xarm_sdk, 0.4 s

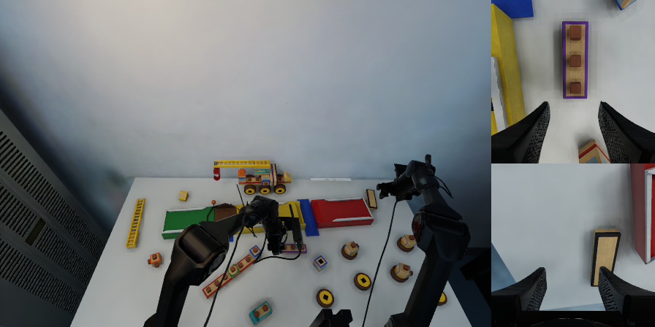R 486 -468 71, 25 -5 -97, 20 98 0, 53. L 300 -20 50, -1 -25 -97, -100 1 0, 52. Camera -112 80 872, 70 2 -72, 1 -100 -1
right.set_servo_cartesian([486.0, -468.3, 71.3, 179.7, 14.7, 168.3])
right.set_gripper_position(457)
left.set_servo_cartesian([299.9, -19.6, 50.1, 179.8, -14.7, -90.5])
left.set_gripper_position(447)

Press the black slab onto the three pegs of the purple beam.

right.set_servo_cartesian([503.3, -441.0, 58.9, 179.6, 14.8, 168.2])
right.set_gripper_position(445)
left.set_gripper_position(459)
